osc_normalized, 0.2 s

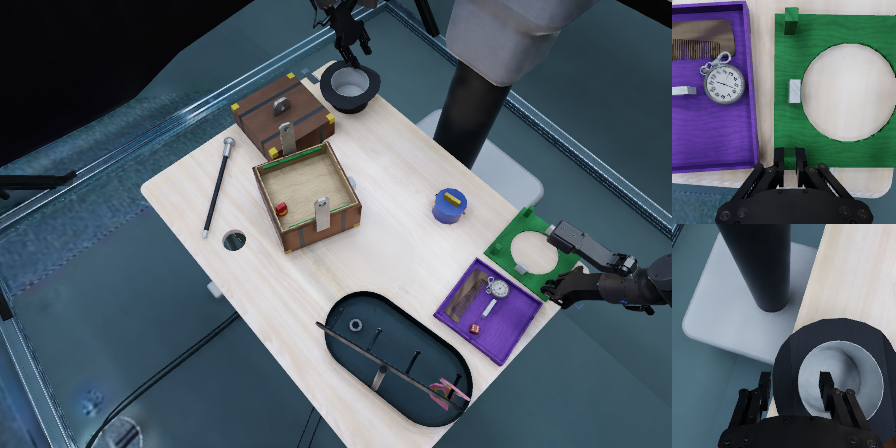R 130 -241 100, -17 55 -82, 96 29 0, 45. L 228 401 27, 3 -42 -91, -100 -7 0, 11. Camera 731 332 879, -30 -33 -90, -74 67 0

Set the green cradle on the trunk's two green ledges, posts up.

[-0.026, -0.019, -0.004, 0.002, 0.008, 0.036, -0.28, 0.000, 0.000, 0.000, 0.000, 0.000, 0.000, 1.00]
